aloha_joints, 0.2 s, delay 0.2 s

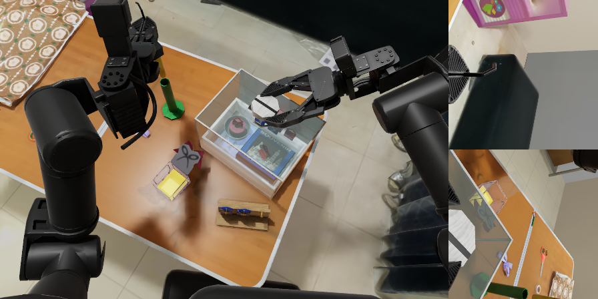R joints -55 -29 48 -69 -24 9 82, 506 2 216, -24 85 -47, 96 27 0, 60. L joints -24 20 3 -131 64 71 56, 580 272 349, 94 16 -30, 17 -99 1, 4. Camera 145 46 813, 37 6 -93, 15 -99 0
[-0.417, 0.344, 0.052, -2.292, 1.110, 1.246, 0.981, 0.04, -0.963, -0.499, 0.837, -1.206, -0.424, 0.152, 1.427, 0.55]

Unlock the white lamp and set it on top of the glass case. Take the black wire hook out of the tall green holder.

[-0.385, 0.331, 0.082, -2.299, 1.118, 1.194, 0.951, 0.00, -0.966, -0.476, 0.827, -1.235, -0.421, 0.256, 1.301, 0.17]
